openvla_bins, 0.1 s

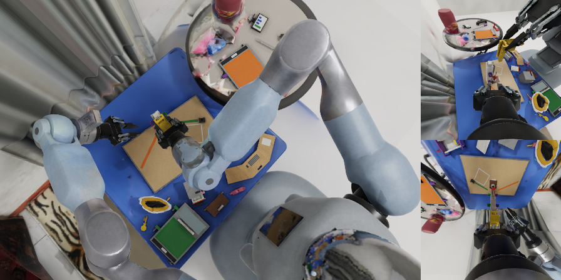R -151 -58 1020, -45 -44 78, -77 63 -10, 32. L -246 -32 1122, 55 -4 83, 37 91 -20, 24. Camera 1304, 0 -15 -99

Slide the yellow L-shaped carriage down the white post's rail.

127 126 130 129 128 128 0 128 128 128 128 128 128 59
